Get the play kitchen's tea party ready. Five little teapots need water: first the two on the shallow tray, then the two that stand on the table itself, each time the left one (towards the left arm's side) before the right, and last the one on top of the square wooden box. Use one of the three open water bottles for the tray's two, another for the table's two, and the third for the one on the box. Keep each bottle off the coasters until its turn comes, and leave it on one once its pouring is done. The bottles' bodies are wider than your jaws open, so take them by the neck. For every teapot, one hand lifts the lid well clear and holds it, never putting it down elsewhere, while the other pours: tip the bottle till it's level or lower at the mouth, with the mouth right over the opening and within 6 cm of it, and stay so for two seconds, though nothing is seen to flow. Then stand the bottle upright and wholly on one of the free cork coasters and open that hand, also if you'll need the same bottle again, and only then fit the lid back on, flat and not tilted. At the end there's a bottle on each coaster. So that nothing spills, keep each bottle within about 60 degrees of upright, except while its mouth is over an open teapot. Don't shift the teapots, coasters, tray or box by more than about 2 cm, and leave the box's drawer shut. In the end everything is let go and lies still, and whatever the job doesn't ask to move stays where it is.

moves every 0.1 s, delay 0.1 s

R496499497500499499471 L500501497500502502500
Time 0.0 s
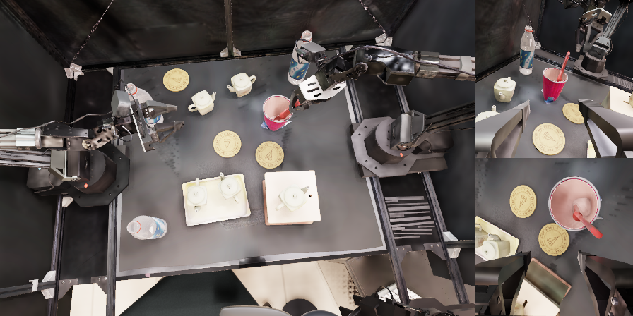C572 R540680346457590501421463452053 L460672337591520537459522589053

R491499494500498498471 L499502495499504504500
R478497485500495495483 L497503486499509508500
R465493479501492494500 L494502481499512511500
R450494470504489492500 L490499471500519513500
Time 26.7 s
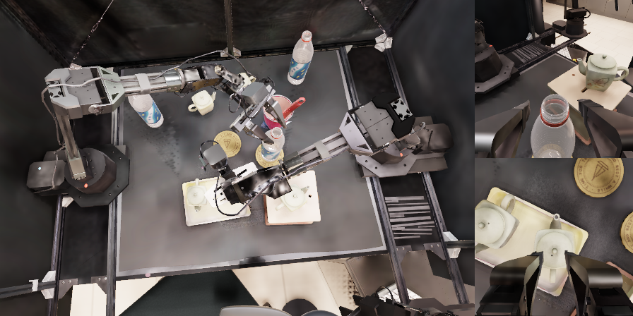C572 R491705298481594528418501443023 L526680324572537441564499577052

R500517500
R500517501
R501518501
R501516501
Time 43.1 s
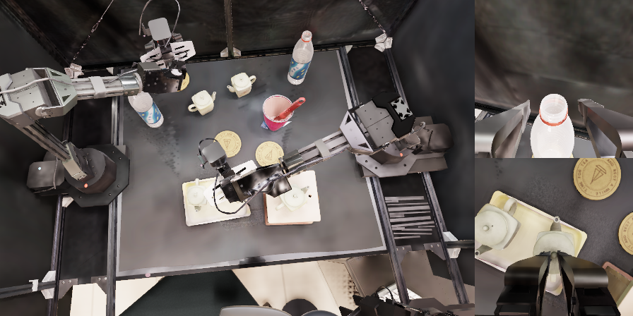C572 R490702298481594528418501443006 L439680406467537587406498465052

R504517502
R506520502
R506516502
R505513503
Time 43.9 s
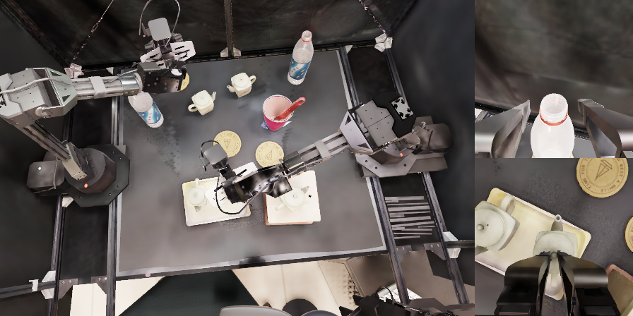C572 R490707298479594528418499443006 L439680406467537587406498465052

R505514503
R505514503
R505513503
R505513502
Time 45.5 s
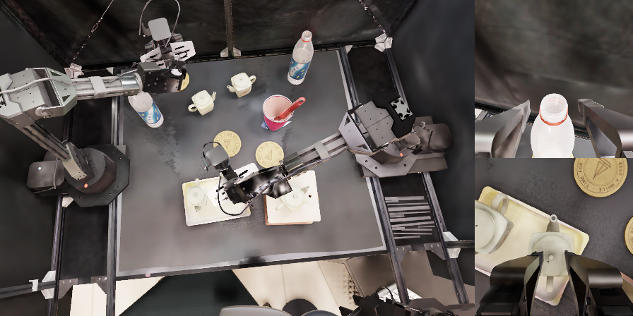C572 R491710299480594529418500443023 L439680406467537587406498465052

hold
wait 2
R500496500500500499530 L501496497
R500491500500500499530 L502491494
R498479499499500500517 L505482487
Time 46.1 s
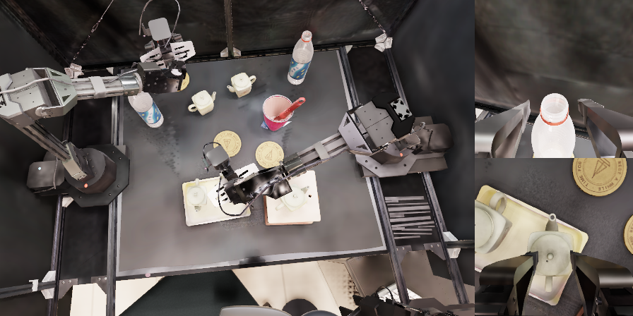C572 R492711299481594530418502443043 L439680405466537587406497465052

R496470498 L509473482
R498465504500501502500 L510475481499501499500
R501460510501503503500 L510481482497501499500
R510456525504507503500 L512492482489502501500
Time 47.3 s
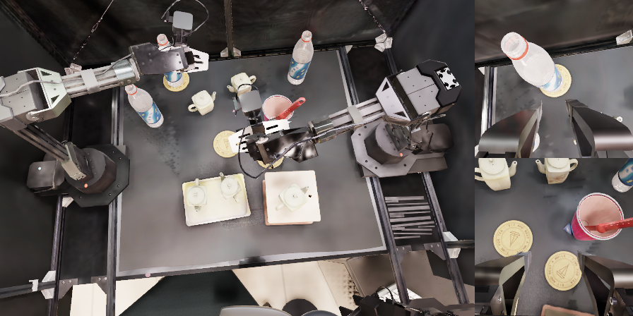C572 R513685336497580560404514477052 L453684385478583551404474501025

R545476574519517505500 L528531476467518494500
R546478573520516505500 L527532478470517492500
R547479573521515505500 L526533480472516491500
R548481572522513505500 L522530484479512491500
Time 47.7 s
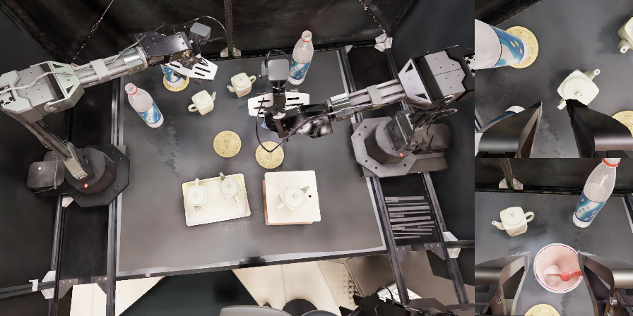C572 R527678360506565576401510499052 L462696377490598518407485533025

R548482571522512504500 L517527489484507492500
R544488566520509503500 L512522494492503495500
R541493561518507502500 L506520497497500497500
R532499550513505502500 L502513498
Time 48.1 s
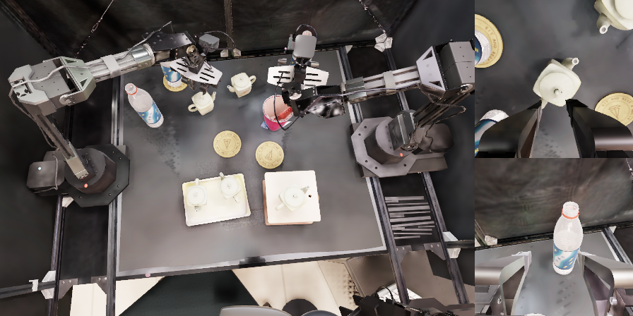C572 R542674383513545588401503514052 L466705374498600502410498543025

R525504541509503501500 L501507497
R515507529505502500500 L500504497
R509509521 L500503497
R505507513 L500503498
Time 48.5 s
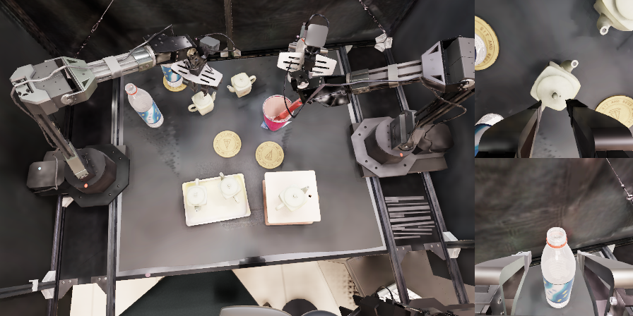C572 R549675395515537592401499517052 L467707373499600502410498543025

R504505508 L500503497
R503503505 L501501498
R503503504
R503503504
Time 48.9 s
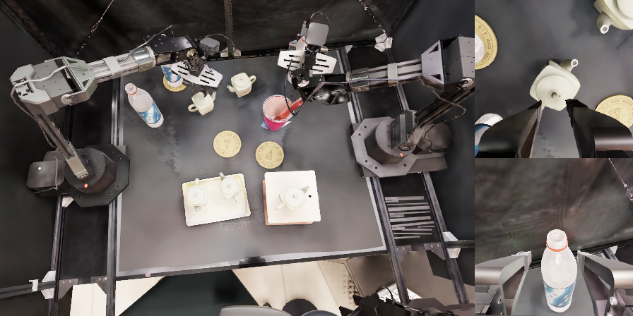C572 R549676397515536592401498517052 L467707373499600501410499543025

R503503504
R503502503
R502501502
hold
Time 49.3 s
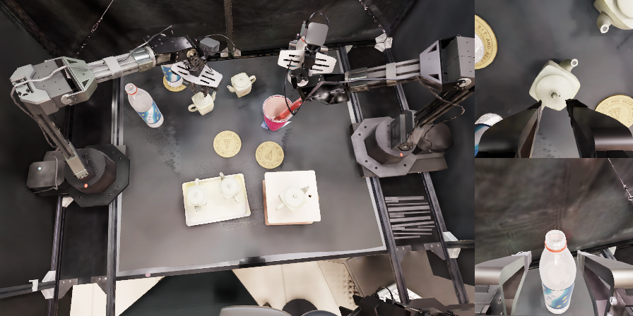C572 R549677398516536592402499517052 L467707373499600501410499543025

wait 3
R502502504 L500504500
R502503507 L500508501
R504507515 L501513500
R505509521 L500515500
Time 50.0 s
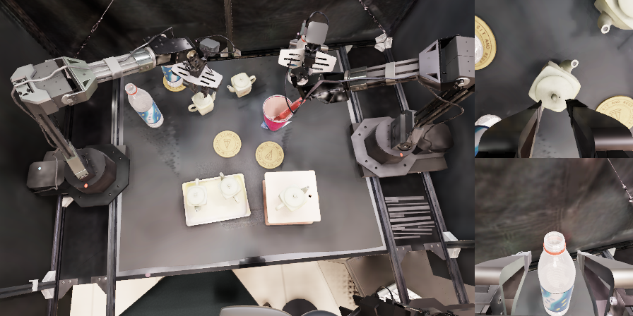C572 R550677399516536592402500518052 L467709373500600501410499543025

R505509521 L500514500
R504508517 L500512500
R502506512 L500507500
R501505509 L500504500
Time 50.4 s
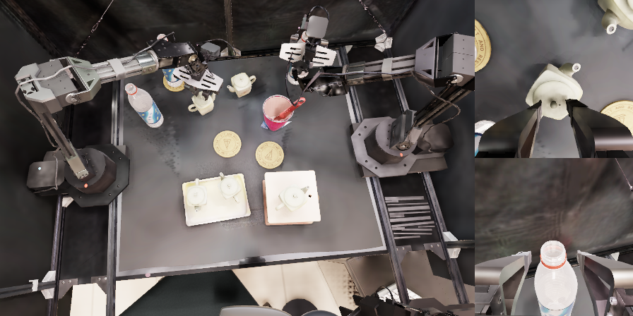C572 R552680406517536592402500518052 L467713373500600501410499543025

R500503506
R500501502
hold
hold
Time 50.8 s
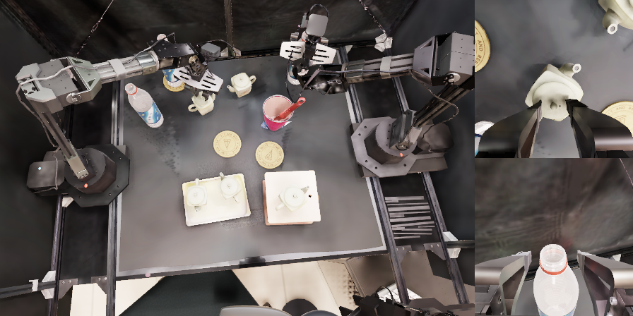C572 R552681408517536592402500518052 L467713373500600501410499543025

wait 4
R500500500500500500460 L500500499500500500476
R500500500500500500460 L499500500500500500476
R500500500500500500461 L499500500500500500488
R500500500500500500467 L500501500499500500493
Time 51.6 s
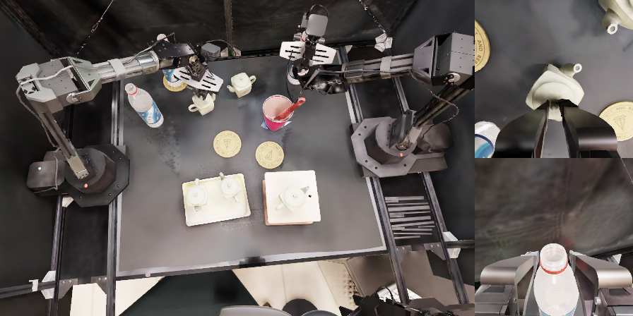C572 R552681408516536592402500518034 L467713373500600501410499543008

R500500500500500500467 L500501499499500500493
R500500500500500500467 L500500499500500500493
L500500500
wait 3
R500495500 L500495500
R500490500 L499490500
R499479500 L500479501
R499469500 L502468502
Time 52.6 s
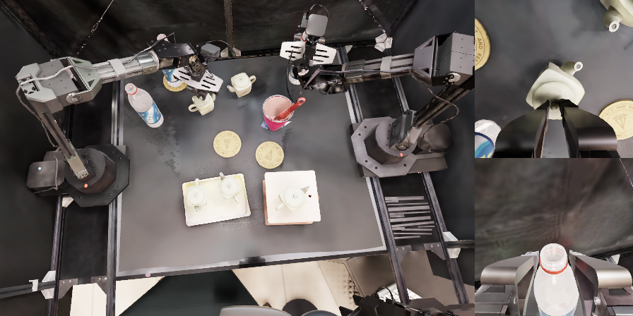C572 R552680408517536592402502518034 L466713372498600500410499543008

R489465497499498504490 L496462503501500500493
R480464493498496506490 L489462503502499501493
R462464485495492507490 L475458500502498504493
R448461478493488509490 L464453497502497505493
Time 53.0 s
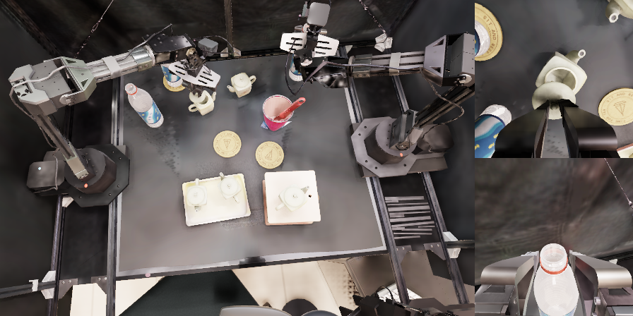C572 R550672407515539591401501516034 L463705371494600499410495543008

R433462471491484512490 L454443487502497504493
R426465467489482513490 L448438477501497503493
R420474464488480514490 L449438465501498499493
R417483462487480514490 L452440460501500496493
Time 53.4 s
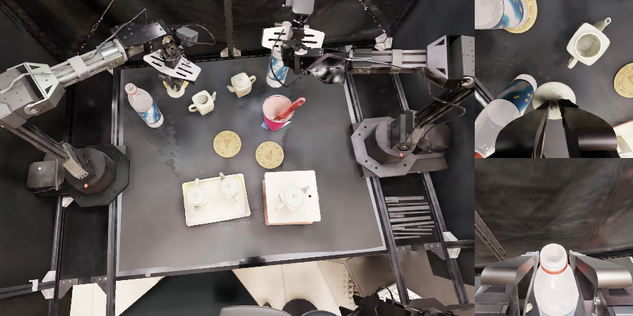C572 R529661398495550587400491499033 L448686365489599499409490541008

R415492463487481515490 L461449461501501493493
R414498463487482515490 L468458463501502492493
R416506464486482514490 L479473472501502493493
R417511464486482513490 L486483481501502495493
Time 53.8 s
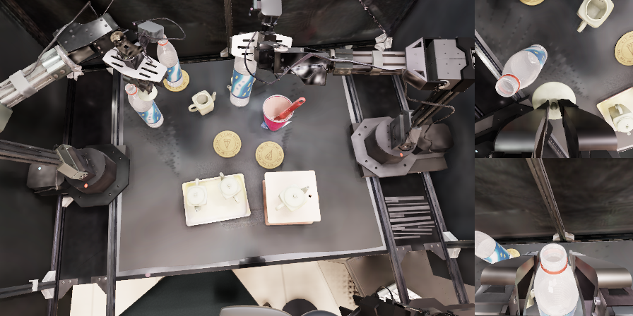C572 R502662386470561574405475482033 L435669353497600500409497541008

R421519468486481510490 L493492491
R425524469487479508490 L497497496
R438528475486480506490
R450529483485482505490
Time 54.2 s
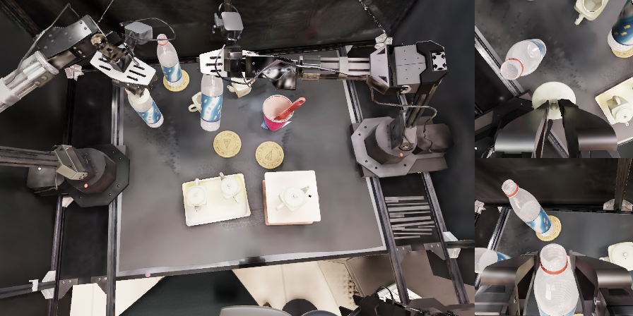C572 R478673375452569553413464467033 L432666349500600501409500541008

R466526491481487506490
R477521497478492508490
R486517497472497509490
R490515496467500510490
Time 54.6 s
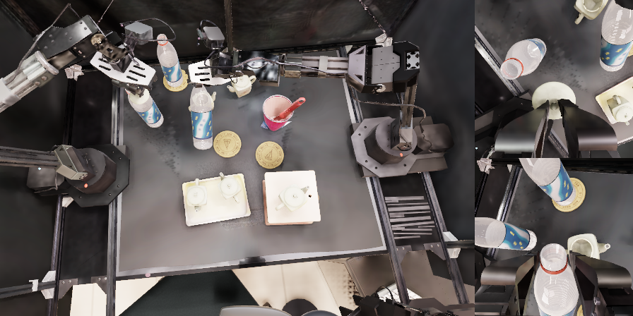C572 R468687371444578527419454464033 L432666349500600501409500542008

R492515495465501510490
R493516496464502510490
R494520496463502509490
R495521495462502509490
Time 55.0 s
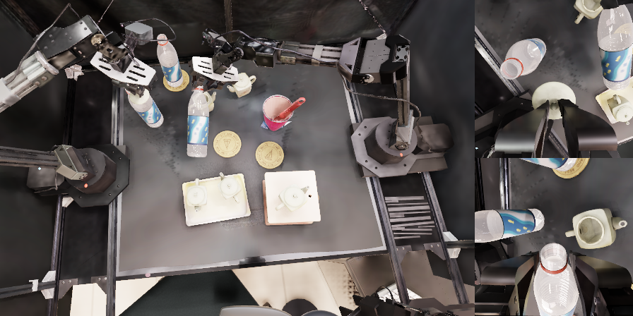C572 R467696370439579495422439487034 L432666349500600501409500542008

R496518496466502508490
R495514497470502507490
R495506497479501506490
R495499499485501505490
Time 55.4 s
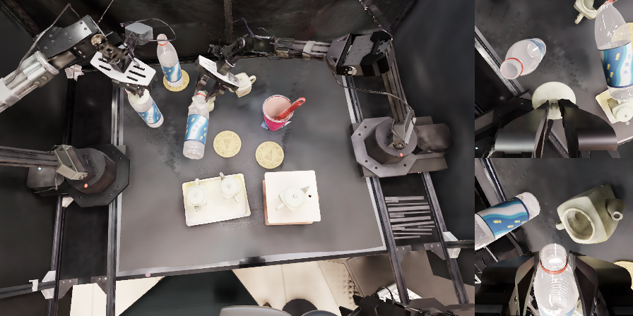C572 R467706369435569467425435513033 L432666349500600501409500542008

R493491499493500505490
R493488500497500505490
R492485502500500505490
R493484503501501505490
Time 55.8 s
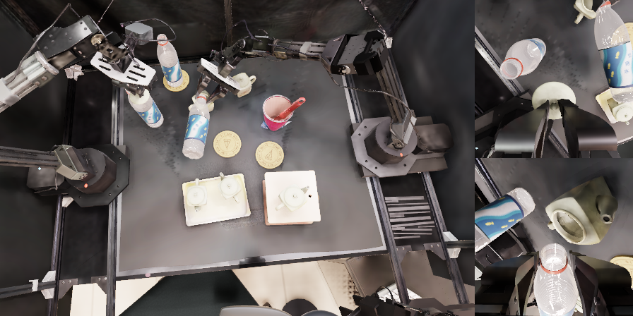C572 R467709368435565460425437520033 L432666349500600501409500542008

R493484503501501505490
R493484503501501505490
R494486503501500504490
R496488502
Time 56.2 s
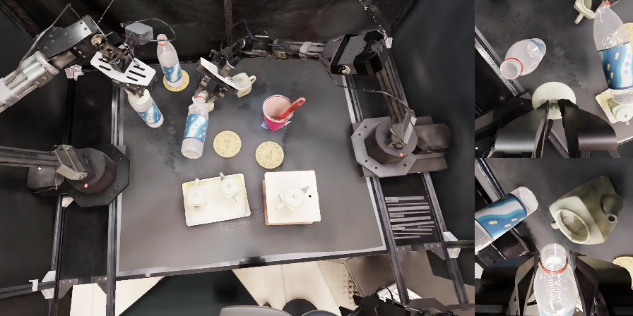C572 R466708368434563460426436520033 L432666349500600501409500542008

R498491502
R499493501
R499494500
R500495500
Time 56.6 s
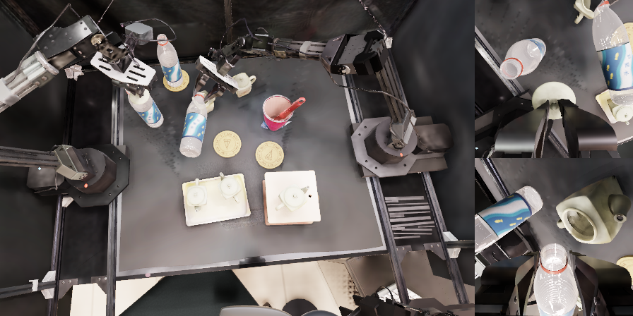C572 R465707368433562460427434520033 L432666349500600501409500542008

R500496501
R500497500
hold
hold
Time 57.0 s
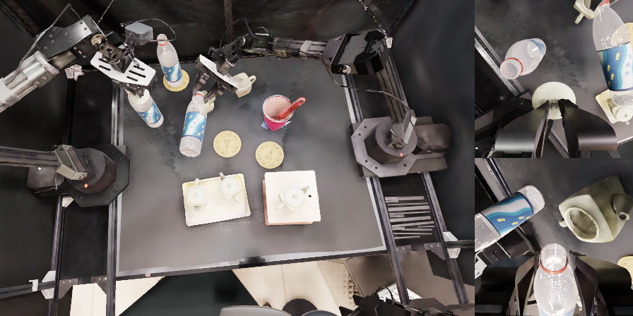C572 R465706368432562460428434520033 L432666349500600501409500542008

hold
hold
hold
hold
hold
